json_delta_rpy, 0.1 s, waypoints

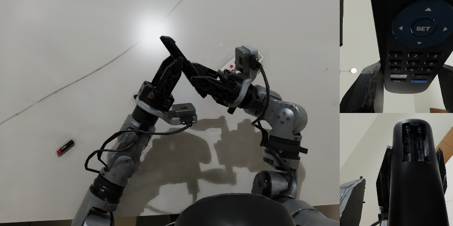R 311 18 170, 29 88 38, 60 14 -78, 75. L 332 46 183, 74 -51 43, 56 12 -82, 43. Camera 107 67 733, 22 -1 -97, -4 -100 0

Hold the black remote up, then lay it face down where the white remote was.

{"right": {"position": {"x": 0.6, "y": 3.0, "z": -2.6}, "rotation": {"roll": -0.4, "pitch": 0.4, "yaw": 0.4}, "grip": 0.23}, "left": {"position": {"x": -0.6, "y": 0.7, "z": 0.1}, "rotation": {"roll": 0.1, "pitch": -0.4, "yaw": 0.2}, "grip": 0.00}}
